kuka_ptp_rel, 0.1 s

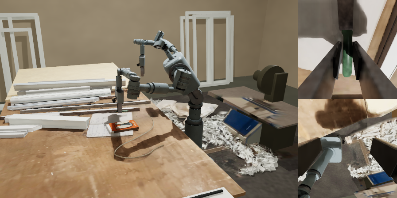R joints 64 37 -6 -114 114 98 62, 446 -371 174, 0 0 -100, 0 -100 0, 87. L joints -51 53 13 -110 -101 82 -89, 579 283 51, 2 -1 -100, 31 -95 2, 19. Base. Head 24 58. Camera 276 2142 830, 4 -94 -34, -100 -4 0

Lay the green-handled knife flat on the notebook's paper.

L: PTP_REL {A1 0.05, A2 -0.37, A3 0.21, A4 0.16, A5 0.00, A6 0.00, A7 0.37}
L: GRIP(5.6)
SET_base({forward 0.0, left 0.0, turn_left 0.06})
